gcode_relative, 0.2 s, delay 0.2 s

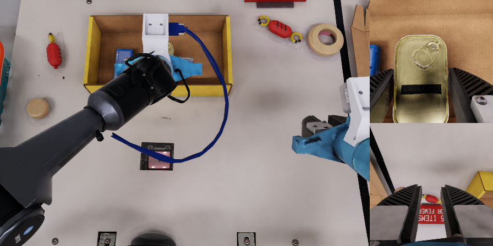R 275 -266 289, 54 4 -84, -7 100 0, 26. L 434 28 188, 51 0 -86, -1 -100 -1, 62. Camera 122 -29 834, 27 1 -96, 0 -100 -1

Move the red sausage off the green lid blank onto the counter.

T1 G91 G1 X5.5 Y-19.1 Z-4.2 A0.0 B1.7 C-1.8 S53.8
T2 G91 G1 X0.1 Y1.6 Z20.4 A0.0 B0.1 C0.2 S63.3
